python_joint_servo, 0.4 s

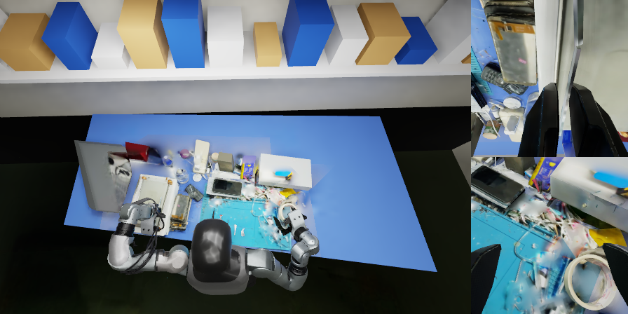R joints 9 -37 -66 -49 15 74 84, 177 -268 204, 73 37 -57, 41 -91 -5, 82. L joints -125 110 -104 -8 54 -81 -25, 204 280 160, 21 -1 -98, 13 99 1, 9. Camera 18 -40 1157, 41 -2 -91, -1 -100 2
right.servo_j([0.152, -0.640, -1.154, -0.859, 0.267, 1.287, 1.463])
right.gripper.move(0.082)
left.servo_j([-2.175, 1.921, -1.811, -0.142, 0.947, -1.419, -0.432])
left.gripper.move(0.009)

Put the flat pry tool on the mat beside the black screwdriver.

left.servo_j([-2.146, 1.813, -1.852, -0.432, 0.399, -1.067, -0.962])
left.gripper.move(0.000)
